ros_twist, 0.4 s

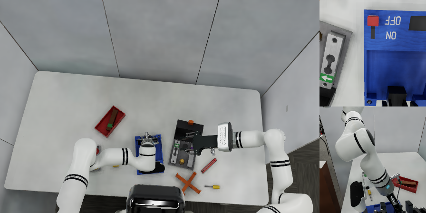R 318 -104 286, 2 86 -50, 100 -2 0, 40. L 387 49 63, 42 6 -90, -14 99 0, 46. Camera 53 -22 1323, 37 2 -93, 6 -100 0

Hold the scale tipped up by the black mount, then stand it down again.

right_twist: {linear: {x: 0.000, y: 0.000, z: 0.000}, angular: {x: 0.00, y: 0.00, z: 0.00}}
right_gripper: {position: 0.040}
left_twist: {linear: {x: 0.018, y: 0.004, z: -0.054}, angular: {x: 0.01, y: 0.00, z: 0.01}}
left_gripper: {position: 0.020}
